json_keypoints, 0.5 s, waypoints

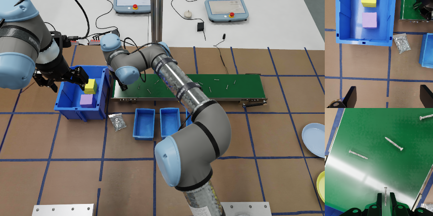R 653 154 20, 0 0 -100, -92 -39 0, 14. L 461 277 306, 1 -1 -100, 6 -100 1, 88. Camera 77 -17 915, 46 -3 -89, -1 -100 2
{"right": {"points": [653.3, 154.0, 139.9, 668.7, 160.6, 19.8, 637.1, 147.3, 19.9]}, "left": {"points": [459.6, 278.2, 425.9, 464.6, 223.1, 306.6, 457.9, 330.5, 305.3]}}

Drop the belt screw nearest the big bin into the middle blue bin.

{"right": {"points": [653.5, 152.9, 132.1, 668.5, 159.4, 12.0, 637.2, 146.3, 12.2]}}
